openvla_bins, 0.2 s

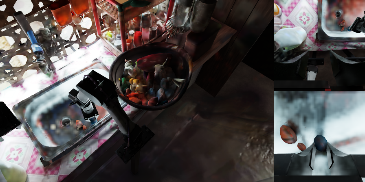R -269 170 1110, -7 41 91, 91 -35 23, 29. L -457 147 649, -32 22 92, 72 -58 39, 59. Camera 941, 2 -55 -84

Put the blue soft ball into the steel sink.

126 133 136 125 131 125 66 128 128 128 128 128 128 170
